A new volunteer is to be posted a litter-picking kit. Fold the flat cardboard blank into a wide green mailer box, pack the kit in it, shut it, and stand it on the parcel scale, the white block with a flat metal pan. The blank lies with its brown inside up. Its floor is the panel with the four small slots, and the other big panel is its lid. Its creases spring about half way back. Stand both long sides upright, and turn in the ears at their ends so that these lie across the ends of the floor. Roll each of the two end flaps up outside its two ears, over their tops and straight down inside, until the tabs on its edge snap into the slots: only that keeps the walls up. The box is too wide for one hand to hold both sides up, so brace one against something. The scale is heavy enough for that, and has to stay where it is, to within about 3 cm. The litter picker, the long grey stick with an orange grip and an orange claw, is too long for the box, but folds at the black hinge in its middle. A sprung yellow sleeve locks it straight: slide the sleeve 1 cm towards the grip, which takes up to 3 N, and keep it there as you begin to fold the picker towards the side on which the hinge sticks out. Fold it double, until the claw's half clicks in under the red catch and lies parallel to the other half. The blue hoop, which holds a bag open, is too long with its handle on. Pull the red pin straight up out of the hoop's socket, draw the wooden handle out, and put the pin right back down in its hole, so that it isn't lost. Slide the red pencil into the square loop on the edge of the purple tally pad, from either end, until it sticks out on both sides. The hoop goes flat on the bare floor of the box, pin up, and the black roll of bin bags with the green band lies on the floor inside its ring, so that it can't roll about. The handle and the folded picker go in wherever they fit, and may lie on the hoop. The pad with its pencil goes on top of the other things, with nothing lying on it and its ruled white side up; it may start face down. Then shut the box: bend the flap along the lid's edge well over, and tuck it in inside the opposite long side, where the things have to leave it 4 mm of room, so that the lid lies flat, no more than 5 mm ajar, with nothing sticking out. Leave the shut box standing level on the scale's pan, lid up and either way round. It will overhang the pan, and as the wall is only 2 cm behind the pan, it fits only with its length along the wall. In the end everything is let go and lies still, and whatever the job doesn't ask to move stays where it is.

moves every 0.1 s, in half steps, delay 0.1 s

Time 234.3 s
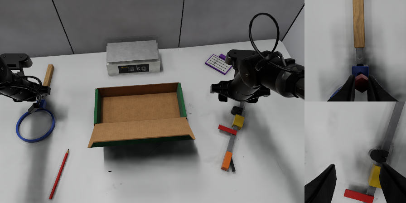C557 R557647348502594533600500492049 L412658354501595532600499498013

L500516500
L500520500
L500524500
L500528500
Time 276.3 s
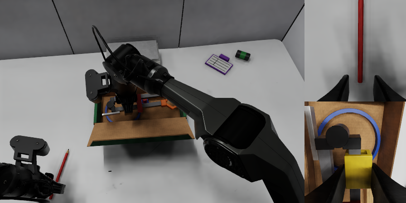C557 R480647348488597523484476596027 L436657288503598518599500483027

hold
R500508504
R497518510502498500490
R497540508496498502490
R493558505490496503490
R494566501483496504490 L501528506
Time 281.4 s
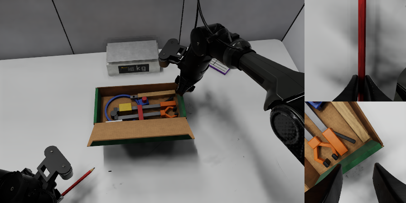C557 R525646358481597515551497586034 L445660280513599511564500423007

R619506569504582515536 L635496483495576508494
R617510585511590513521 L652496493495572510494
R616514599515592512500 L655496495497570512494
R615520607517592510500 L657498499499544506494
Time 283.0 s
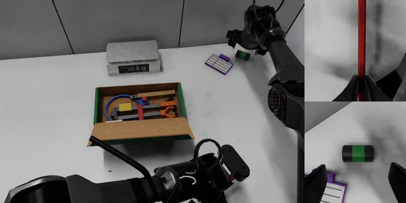C557 R580653403518589543591501459069 L535661285516598510554500416007

L504502523498392498494
L502506522498400498494
L500510520500410498494
L500524514500442498494
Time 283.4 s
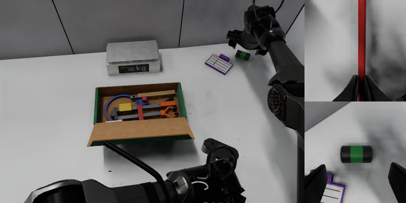C557 R581653403519588543591501458069 L536663288507598517591500460007

L501536510500470498494
L503526506502490500494
L504512504
L506500505
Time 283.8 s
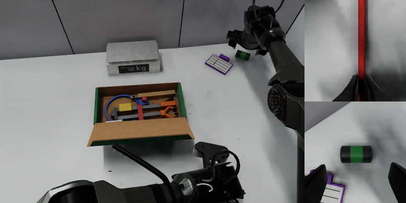C557 R581653403519588543591501458069 L535668289502598518597502477007

L508496505
L508496505
L508496503
L506496503
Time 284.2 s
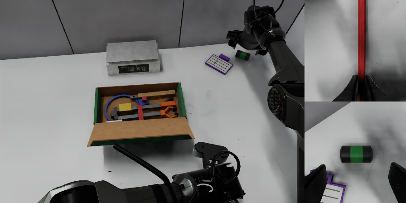C557 R581653403519588543591501458069 L535669289502598518598502478007

L506496503
L504498500
hold
hold
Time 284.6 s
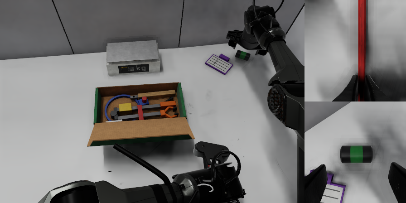C557 R581653403519588543591501458069 L536668289503598519598501478007

hold
hold
hold
L498500500500502500519
L500500500500502500519
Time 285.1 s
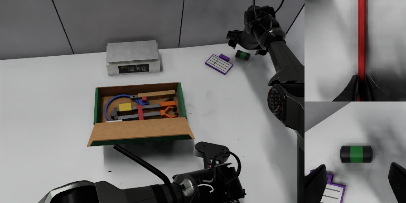C557 R581653403519588543591501458069 L536668289503598519598501478009

R505524513504502498500 L498478498498500500513
R509548525508504497500 L494454495
R512560534506502499500 L495434493
R514560536 L497420492
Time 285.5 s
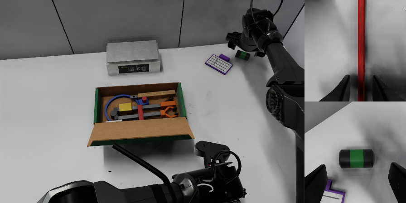C557 R581658405520587544590501457069 L536666289504598519598501478024

R508534523 L499442492
R507514509 L499466492
R506500499 L499484494
R506496497 L499490494
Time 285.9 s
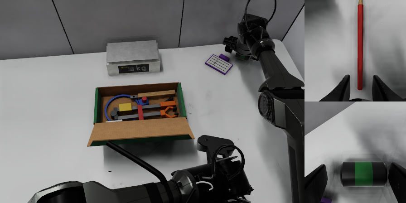C557 R582665409520586546591501458069 L537658289504598520598500478024

R506498497 L499490494
R506498497 L501490494
R506498497 L500490496
L500492498
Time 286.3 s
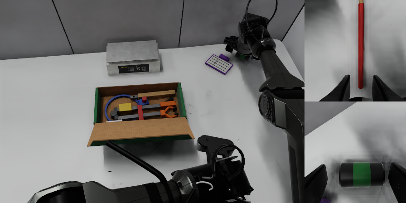C557 R582664409521587546591501458069 L536658289504598519598501478024

L500494500
hold
hold
hold
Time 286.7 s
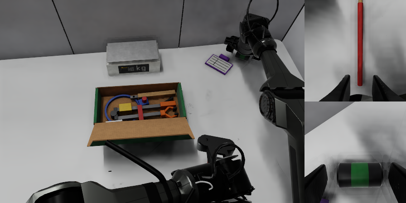C557 R583664408520587545591501457069 L536657288504598519598500478024

hold
R498500500500500500468 L497500494500534500500
R498500500500500500468 L491500487500568502500
R500500500500500500482 L488502483500594502500
R500500500500500500491 L490504485500600502500
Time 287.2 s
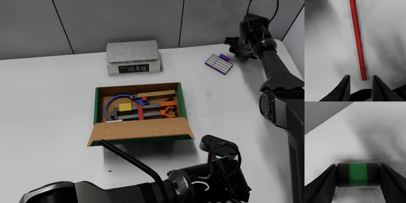C557 R583664408520587545591501457047 L535656286506598517590501457024

R498500500500500500491 L485504486500602502500
R498500500500500500491 L481504488500602502500
L451504487500586502500
L425504484500570504500
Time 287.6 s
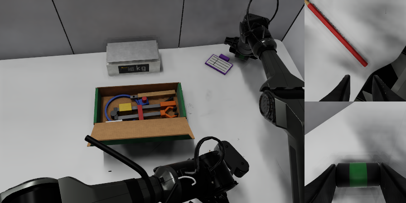C557 R583664408520587545591501457047 L531656283512599508551501414024

R494458495504500498490 L385504485497548508500
R491416489508500499490 L359502486497534510500
R463410468506490499490 L341502486497526512500
R439420451504482498490 L336502488499524512500
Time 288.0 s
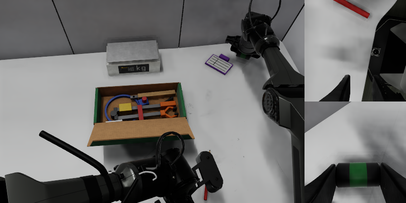C557 R582659406520587544591501458047 L512655280509600502524500403024

R413450434502472500490 L336504490499524512500
R398470424500468500490 L338504492499524512500
R396478420498466500490 L335506498500500504500
R394476420500468500490 L335506502502476496500
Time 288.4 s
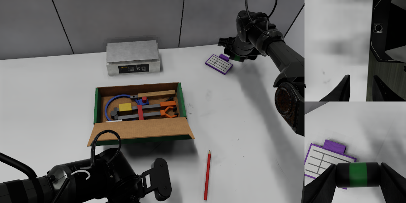C557 R570651392514589544595500470047 L484654277502600499512499401024

R394474420500468502490 L336508508505458490500
R392474420500468502490 L338508510505450489500
R392476418498466502490 L354508512506448487500
R392476418498466502490 L368508512503446488500
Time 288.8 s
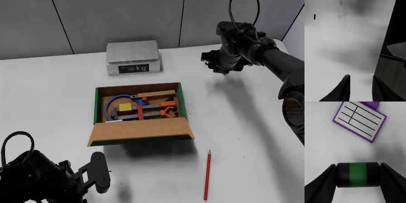C557 R553648377506591542599499487047 L456653278507600502535500406024

R390478421498468504490 L400506513507432487500
R387480427498468504490 L424506516509416487500
R379488448502478504490 L448506516511404487500
R371494464504488504490 L462506518511398487500
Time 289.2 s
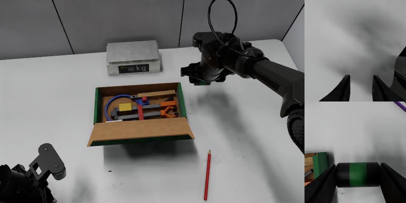C557 R537646364499592540600500503047 L440653280511599509563500422024

R366500477505498507490 L478506514509430491500
R364504491506502505490 L487506507504462496500
R364508497 L492506503502488500500
R365510497504502502490 L494508499
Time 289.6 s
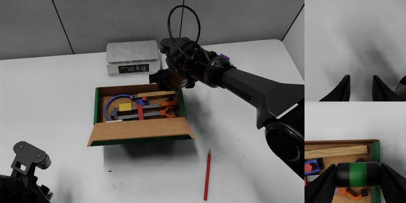C557 R512645358493591541600503509047 L437653282511598519590499456024

R366508495506502503490 L494508499
R364508495506502503490 L494508499
R364508495 L496506500
R366508495504500502490 L496504500
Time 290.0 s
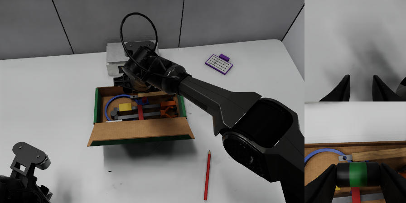C557 R489647357491590543599505509047 L437654282510597520590499457024

R414508497
R462506498
R492504501
R501500506
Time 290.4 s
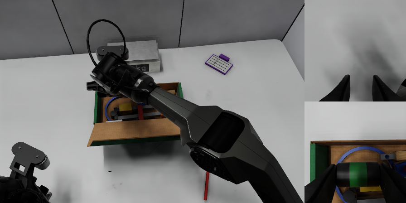C557 R474648356490590543599506510047 L436654282510597520590499457024

R501500508
R501502506
R502502504
R502500504
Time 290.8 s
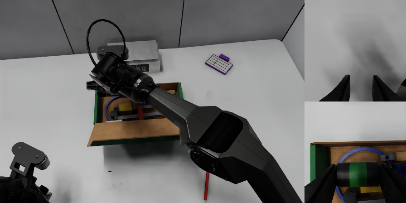C557 R474648356490589544599506509047 L436654282510597520590499457024

hold
hold
hold
hold
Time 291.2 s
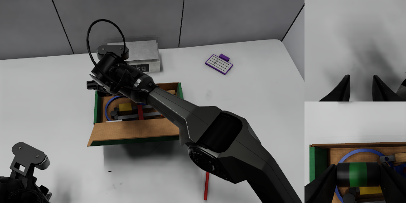C557 R474648356491589544599506509047 L436654282510598520590499457024

hold
R502522500498500496490
R504542500495500493490
R502558500495500493490
R502562498495500493490
R498560500494500495490
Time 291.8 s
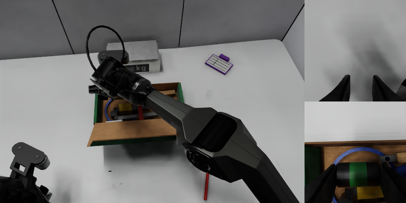C557 R475653357493590543600503509047 L436654282510598520590499457024

R496560502
R496540504
R494522501
R496510500
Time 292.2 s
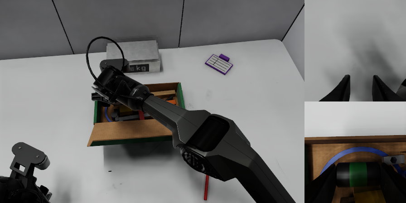C557 R475662356496591540600500509047 L436654282510598520590499457024

R496504500
R496502500
R496500502
R496498502
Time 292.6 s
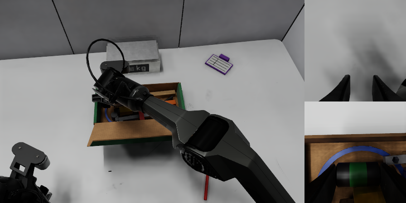C557 R475664356496592540600500509047 L436654282510598520590499457024

hold
hold
hold
hold
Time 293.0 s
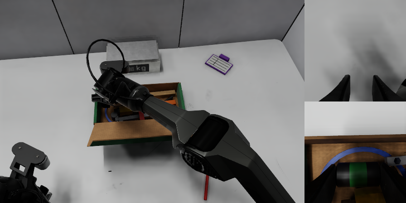C557 R475664356495591540600501509047 L436654282510598520590499457024

hold
R500498500498500500514
R500498500498500500509
hold
hold
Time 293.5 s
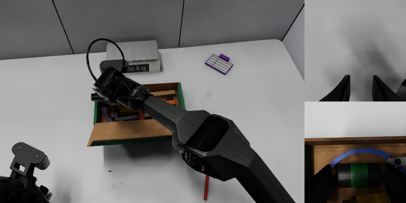C557 R474663357495591541600502509057 L436654282510598520590499457024

R502504496
R502504496
R500506496
R501474490502500502500
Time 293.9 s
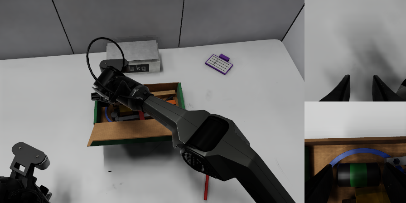C557 R475663357495591541600501509056 L436654282510598520590499457024

R502440484506500505500
R504414480507500507500
R504398482511500511500
R538420488507494507500
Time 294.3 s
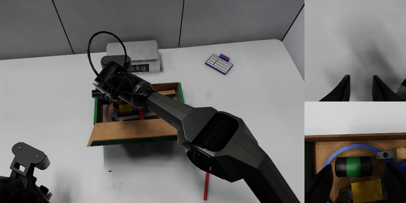C557 R477655355494591541600502508056 L436654282510598520590499457024

R573448498502488502500
R602472507500482498500
R621484519498480498500
R627488520496478498500
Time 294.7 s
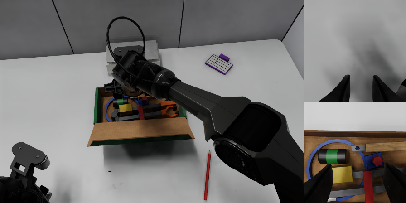C557 R489647354492591540599502514056 L436654282510598520590499457024

R625486518496476498500
R623486516496476498500
R623486516496476498500
R623486516496476498500
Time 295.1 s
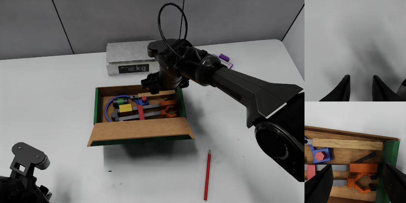C557 R512646357490594534597501526056 L436654282510598520590499457024

R623486514496476498500
R619488519496476498500
R616490525496476498500
R596502541502512500540
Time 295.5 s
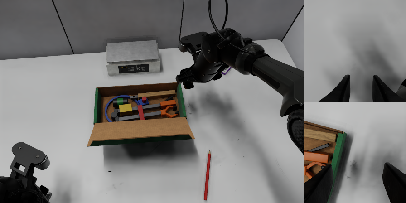C557 R534644360488595529593500538056 L436654282510598520590499457024

R578510557510548503540
R559516583517580506529
R549526602522594504510
R546530610522600500500
